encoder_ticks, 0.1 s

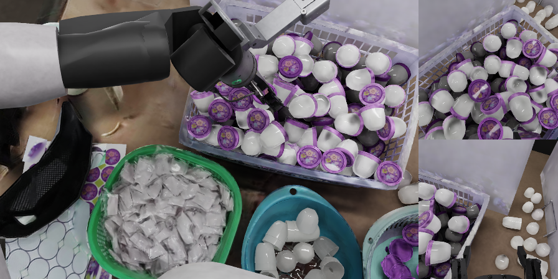R joints -5 15 24 -115 -13 51 49, 475 -330 221, 80 19 -57, 26 -97 4, 70. L joints -90 38 100 -104 -118 48 33, 458 38 234, 31 -30 -90, -69 -73 0, 70. Camera 114 54 900, 32 7 -94, 23 -97 0
1992,2219,2324,738,1895,2630,2609,70,1020,2481,3186,868,705,2597,2419,70

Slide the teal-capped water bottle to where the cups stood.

1992,2219,2324,738,1895,2630,2609,70,1009,2573,3185,812,747,2609,2379,70
